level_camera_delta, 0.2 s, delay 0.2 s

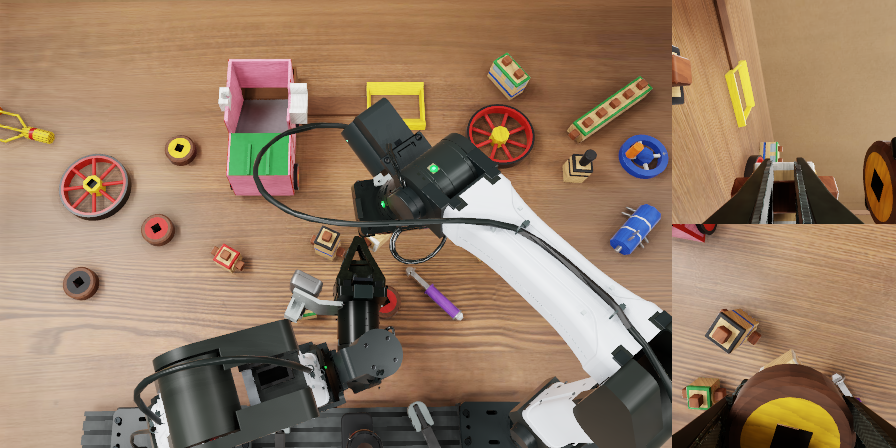R 59 722 260, -14 97 22, 98 11 18, 51. L 28 785 230, 2 8 100, 9 -99 8, 13. Camera 905, -1 95 32, 100 1 0

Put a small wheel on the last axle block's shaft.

R499521493494499499459 L500500500500500500487
